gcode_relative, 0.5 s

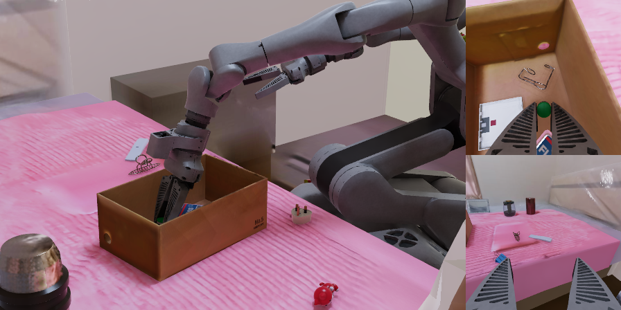R 341 -272 162, 93 -3 -37, -2 -100 3, 119. L 733 265 38, 37 10 -92, 29 -96 1, 26. Camera 1016 1764 833, -27 -88 -38, -96 29 0

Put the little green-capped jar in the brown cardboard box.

T2 G91 G1 X0.2 Y0.9 Z0.2 A0.0 B0.0 C0.0 S0.0
